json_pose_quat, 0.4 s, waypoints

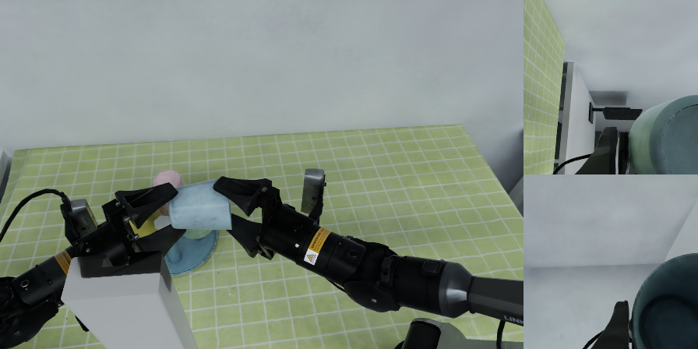R 197 -39 287, 59 80 -3, -4 -2 -100, 75. L 195 43 284, 60 -80 -3, 3 -2 100, 82. Camera -130 -55 727, 65 -7 -76, -10 -100 0
{"right": {"position": [0.197, -0.039, 0.287], "rotation": [0.662, -0.681, 0.232, -0.211], "gripper": 0.075}, "left": {"position": [0.195, 0.043, 0.284], "rotation": [0.661, 0.680, 0.233, 0.215], "gripper": 0.082}}

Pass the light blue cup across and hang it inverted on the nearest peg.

{"right": {"rotation": [0.662, -0.681, 0.232, -0.210], "gripper": 0.062}, "left": {"position": [0.196, 0.042, 0.286], "rotation": [0.663, 0.679, 0.234, 0.211], "gripper": 0.083}}
